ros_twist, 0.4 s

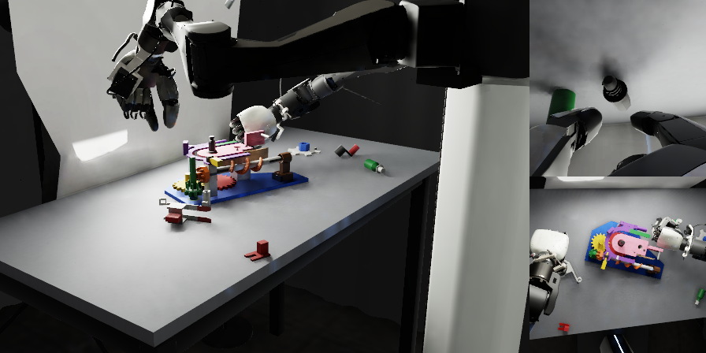R 610 -116 40, 64 0 -77, 5 100 5, 27, tips -12 -98 80, -12 -46 85, -23 -74 14, -41 -74 7, -58 -73 -5. L 441 280 208, -29 -27 -92, 95 2 -31, 29, tips 13 -99 78, 13 -45 78, 18 -72 14, 35 -73 4, 53 -71 -3. Camera -527 1046 492, 64 -71 -31, -74 -67 0

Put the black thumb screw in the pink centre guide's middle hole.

right_twist: {linear: {x: -0.001, y: 0.000, z: -0.027}, angular: {x: 0.00, y: 0.00, z: 0.00}}
right_gripper: {position: 0.033}
right_thumb: {thumb_x: 0.000, thumb_y: -0.002, thumb_z: 0.000}
right_index: {index_x: 0.000, index_y: 0.000, index_z: 0.000}
right_middle: {middle_x: 0.000, middle_y: 0.000, middle_z: 0.000}
right_ring: {ring_x: 0.000, ring_y: 0.000, ring_z: 0.000}
right_little: {little_x: 0.000, little_y: 0.000, little_z: 0.000}
left_twist: {linear: {x: 0.000, y: 0.000, z: 0.000}, angular: {x: 0.00, y: 0.00, z: 0.00}}
left_gripper: {position: 0.035}
left_thumb: {thumb_x: 0.000, thumb_y: 0.000, thumb_z: 0.000}
left_index: {index_x: 0.000, index_y: 0.000, index_z: 0.000}
left_middle: {middle_x: 0.000, middle_y: 0.000, middle_z: 0.000}
left_ring: {ring_x: 0.000, ring_y: 0.000, ring_z: 0.000}
left_little: {little_x: 0.000, little_y: 0.000, little_z: 0.000}
